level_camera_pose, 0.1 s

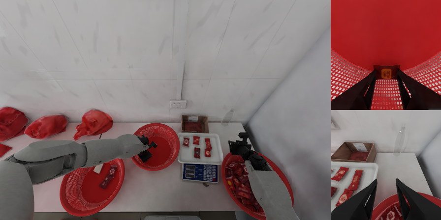R 428 730 368, 0 57 82, 100 0 0, 45. L -151 889 327, -7 100 -6, 67 0 -74, 47. Base. Camera 912, 0 75 66, 100 0 0
R607683342500557582600500500045 L462722332493600494567500426047 B500500500

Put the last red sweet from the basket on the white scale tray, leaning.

R607683342500557582600500500046 L462722332493600494567500426041
